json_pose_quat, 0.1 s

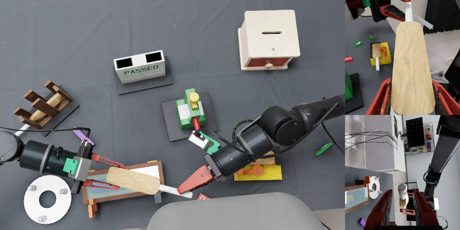R 192 35 287, -42 89 -19, 8 24 97, 32. L 239 185 244, -35 -90 -27, -93 36 0, 38. Camera 211 64 921, 22 -3 -98, -12 -99 0
{"right": {"position": [0.192, 0.035, 0.287], "rotation": [0.193, 0.102, -0.764, -0.607], "gripper": 0.032}, "left": {"position": [0.239, 0.185, 0.244], "rotation": [0.500, 0.452, -0.655, 0.341], "gripper": 0.038}}

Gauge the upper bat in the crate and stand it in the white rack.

{"right": {"position": [0.190, 0.038, 0.287], "rotation": [0.202, 0.100, -0.760, -0.610]}, "left": {"rotation": [0.500, 0.452, -0.655, 0.342], "gripper": 0.000}}
